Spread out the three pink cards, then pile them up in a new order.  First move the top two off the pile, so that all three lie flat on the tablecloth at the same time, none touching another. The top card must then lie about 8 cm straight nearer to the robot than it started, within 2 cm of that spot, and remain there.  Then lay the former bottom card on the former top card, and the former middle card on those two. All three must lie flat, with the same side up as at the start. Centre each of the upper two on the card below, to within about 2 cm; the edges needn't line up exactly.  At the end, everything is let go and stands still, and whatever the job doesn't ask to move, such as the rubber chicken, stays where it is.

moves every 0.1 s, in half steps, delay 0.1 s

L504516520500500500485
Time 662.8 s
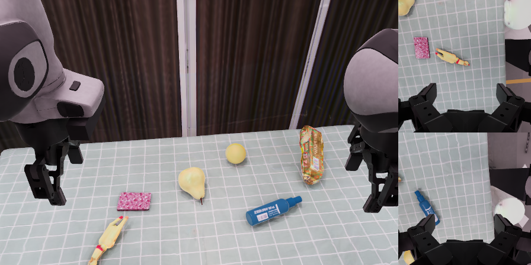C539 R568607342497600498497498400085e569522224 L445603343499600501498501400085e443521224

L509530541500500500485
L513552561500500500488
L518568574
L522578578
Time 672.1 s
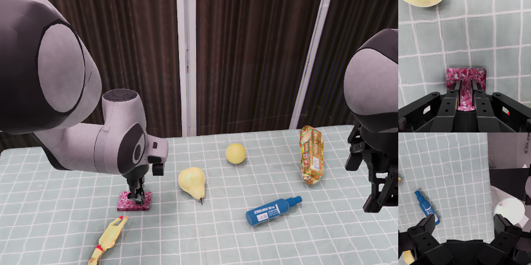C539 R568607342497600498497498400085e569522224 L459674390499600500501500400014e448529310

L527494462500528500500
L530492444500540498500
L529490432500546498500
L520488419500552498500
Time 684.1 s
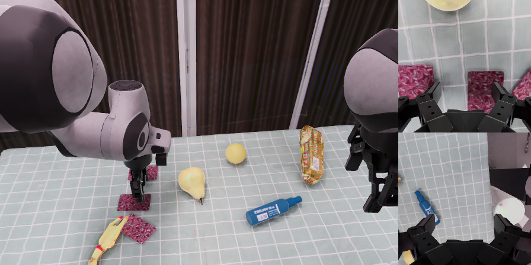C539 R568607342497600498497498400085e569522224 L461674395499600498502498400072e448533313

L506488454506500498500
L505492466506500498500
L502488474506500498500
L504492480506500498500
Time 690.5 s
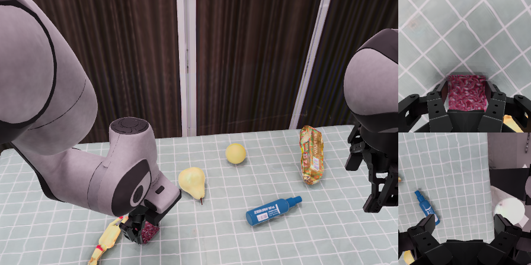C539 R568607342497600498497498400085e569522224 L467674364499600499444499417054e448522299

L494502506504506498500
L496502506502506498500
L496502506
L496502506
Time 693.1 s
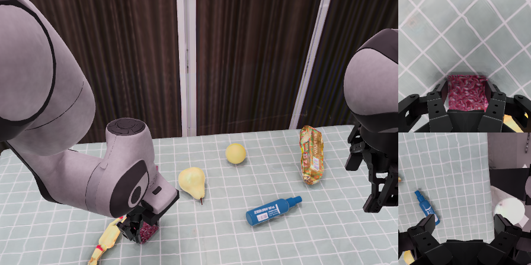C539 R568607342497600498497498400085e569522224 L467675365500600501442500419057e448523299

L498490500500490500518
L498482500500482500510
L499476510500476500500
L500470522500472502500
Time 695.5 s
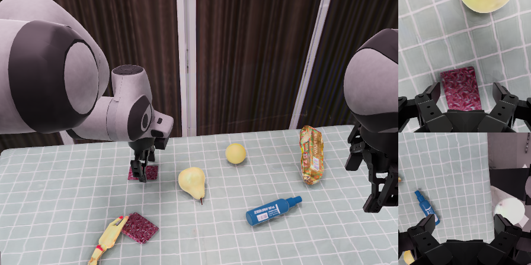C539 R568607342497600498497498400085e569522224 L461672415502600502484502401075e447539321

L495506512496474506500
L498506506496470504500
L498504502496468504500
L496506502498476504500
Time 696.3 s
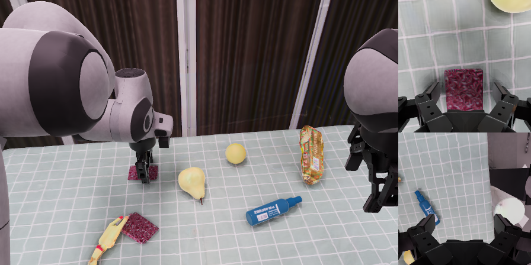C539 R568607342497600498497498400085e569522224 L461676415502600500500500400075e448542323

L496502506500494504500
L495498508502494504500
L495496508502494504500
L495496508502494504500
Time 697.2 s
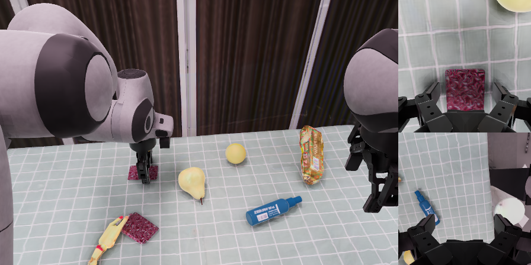C539 R568607342497600498497498400085e569522224 L461676416500600501503501400075e449543324

hold
hold
hold
L498498500500502502490
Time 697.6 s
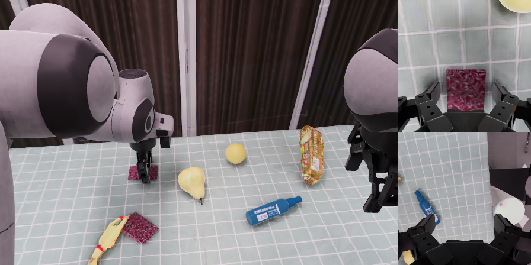C539 R568607342497600498497498400085e569522224 L461676416500600501503501400075e450543323

L498498500500502502490
L500498500500502500489
hold
L500500496498500500493
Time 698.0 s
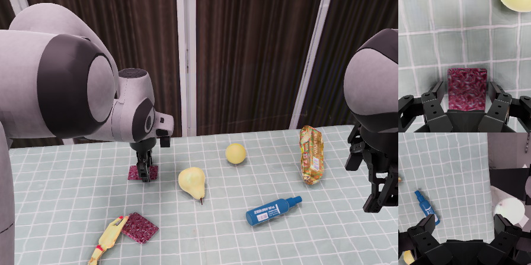C539 R568607342497600498497498400085e569522224 L461676417500600501503501400062e450543323

L500502494498500500495
L500502494498500500494
L499504492
L499504492
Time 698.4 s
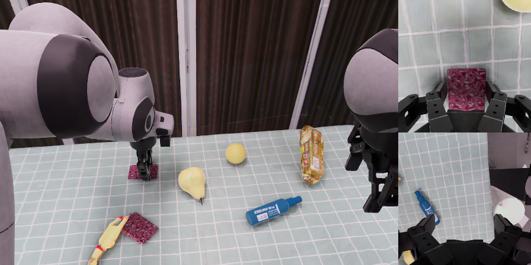C539 R568607342497600498497498400085e569522224 L461675417500600502503502400054e450543323

L499506490
L501488490
L503470490
L508458471498506500500
L516448453498512500500
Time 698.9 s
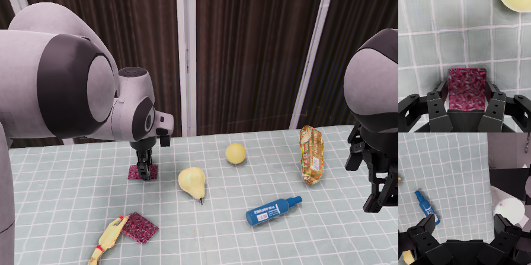C539 R568607342497600498497498400085e569522224 L461675416499600500503500400053e450542322

L526448430500518500500
L531450412500524500500
L534454404502526498500
L534460400504528498500
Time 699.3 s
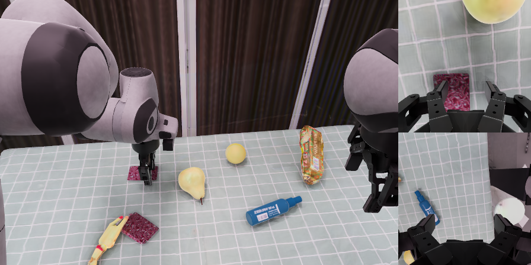C539 R568607342497600498497498400085e569522224 L465672406499600498495497400054e450537318

L534466402506530498500
L532470402508530499500
L524474428508524497500
L522474427508526497500
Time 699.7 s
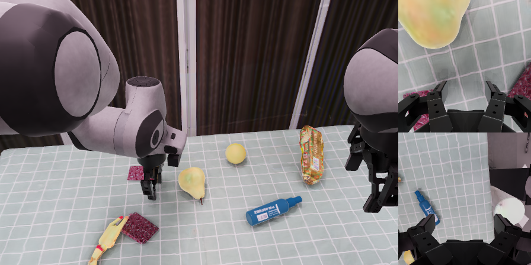C539 R568607342497600498497498400085e569522224 L471671392499600497483497401054e451531311

L520476425508530497500
L523478416508534497500
L517478435508526497500
L511482431508532497500
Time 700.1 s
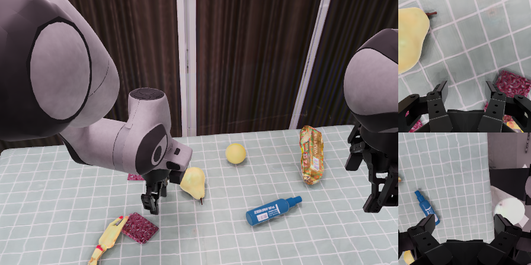C539 R568607342497600498497498400085e569522224 L474671382499600497473496404053e451527306

L505484430508538497500
L501486436508536497500
L489490441508538497500
L480492452510536497500
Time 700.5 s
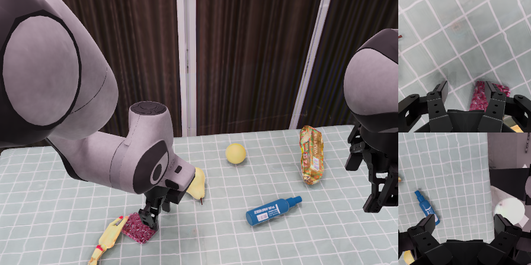C539 R568607342497600498497498400085e569522224 L475673370499600496457496410053e451524301

L477490466510532497500
L470490480508526497500
L471488492508520497500
L474488500508516497500
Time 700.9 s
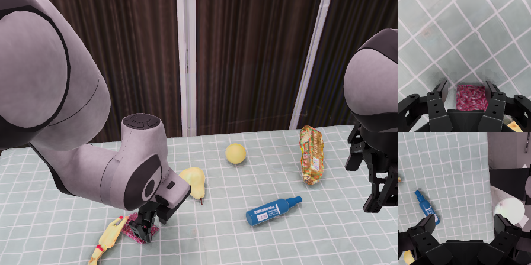C539 R568607342497600498497498400085e569522224 L471674365499600497446497416053e450523300

L477488506508512497500
L479488508508508499500
L481488511508506499500
L485488511508506499500
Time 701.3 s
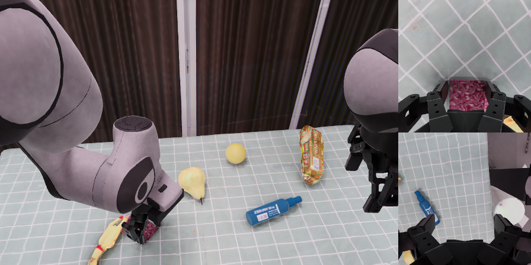C539 R568607342497600498497498400085e569522224 L468675364499600497444497417053e449523300

L485490513508506497500
L483494517508506497500
L485494515508506497500
L489494515508504497500
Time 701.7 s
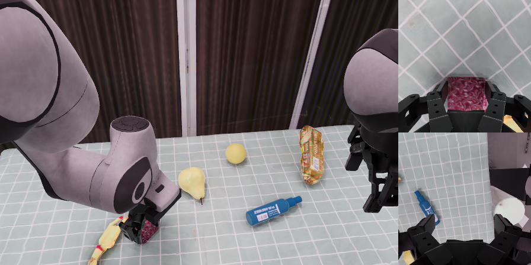C539 R568607342497600498497498400085e569522224 L467675364499600497444497417053e449523300

L493494513508504497500
L495494512508504499500
L497494512508506499500
L497492512506504498500
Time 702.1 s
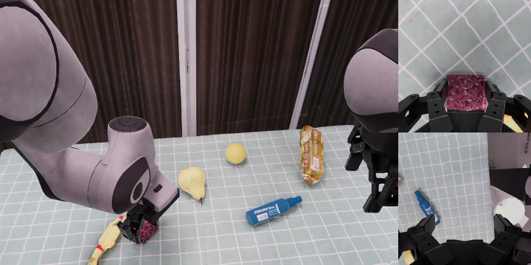C539 R568607342497600498497498400085e569522224 L466675365499600498444498417053e448523300

L495494510506504498500
L496494506
L496496504
L498496500
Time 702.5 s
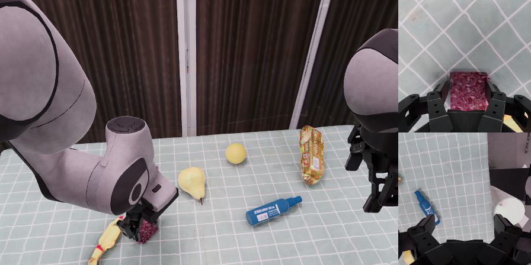C539 R568607342497600498497498400085e569522224 L466675366500600501442500418053e448523300

L500496498
L500496498
L500496498
L500496498
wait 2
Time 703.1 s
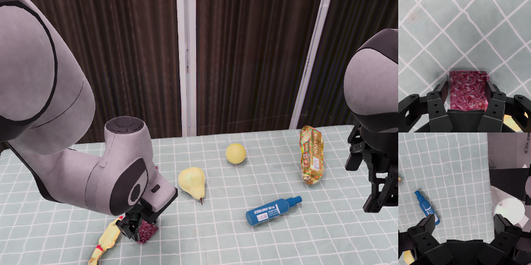C539 R568607342497600498497498400085e569522224 L466674366500600501442501419053e448523299

hold
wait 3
L502488500
L502476500
L502478500498492500521
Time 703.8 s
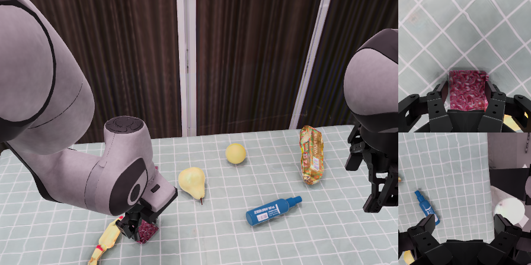C539 R568607342497600498497498400085e569522224 L466673366500600502442501419053e448522298

L500482496498482500521
L504482506496476500518
L507480517496470500510
L511480545496470500500
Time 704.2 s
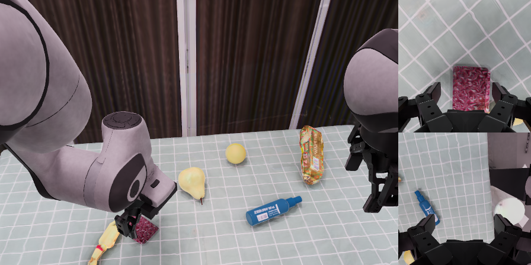C539 R568607342497600498497498400085e569522224 L466671368500600503448503415075e448521297

L514480573496470500500
L516486575494474500500
L513494585494476500500
L511506593492476501500
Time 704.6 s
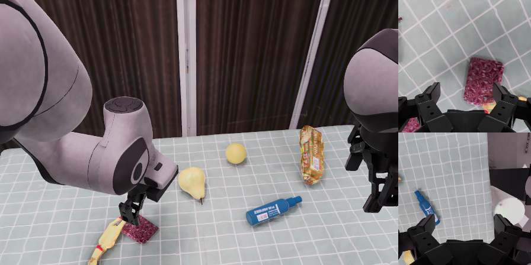C539 R568607342497600498497498400085e569522224 L466666377500600504458504409075e448522298

L508514601492476501500
L510518583492480501500
L505522585494480500500
L501524588494480500500
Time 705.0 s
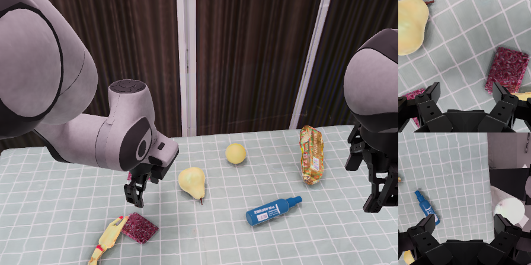C539 R568607342497600498497498400085e569522224 L466665387500600504465503407075e448525302

L498522600494478500500
L499520584492480501500
L495522586492480501500
L494524582492480501500
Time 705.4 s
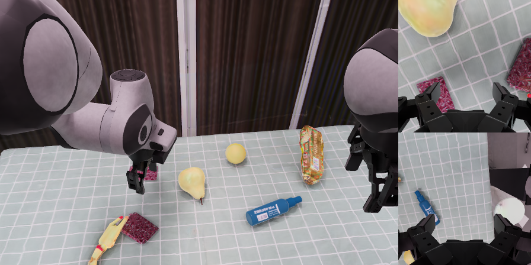C539 R568607342497600498497498400085e569522224 L464665400500600503472503404075e448529310

L494524580494480500500
L494522572494480500500
L497524560494480500500
L498524550494480500500
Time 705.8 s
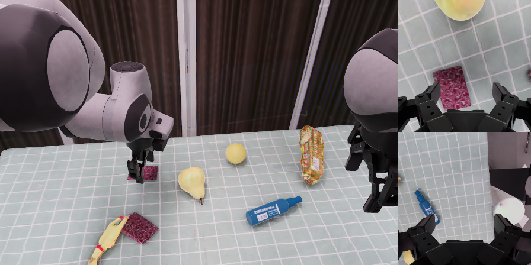C539 R568607342497600498497498400085e569522224 L462666408500600503478503402075e448533314

L499524542494482500500
L499522536494484502500
L501522532494484502500
L504518526494486502500
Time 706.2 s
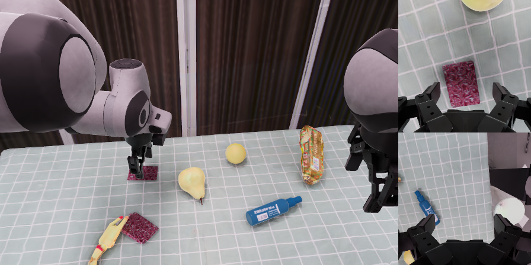C539 R568607342497600498497498400085e569522224 L460667413500600503484503401075e447536318

L506522521494482500500
L507526515494476500500
L507528511494470500500
L509528511494468502500
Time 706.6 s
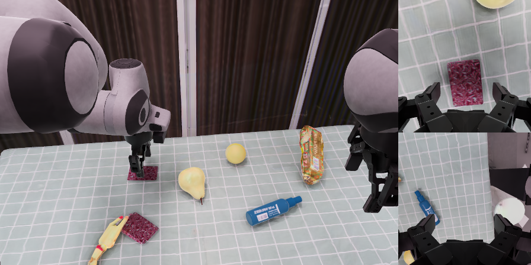C539 R568607342497600498497498400085e569522224 L459669415500600503493503400075e448538319

L509524511496474502500
L511518513496482502500
L511516513496488502500
L509514513496492500500
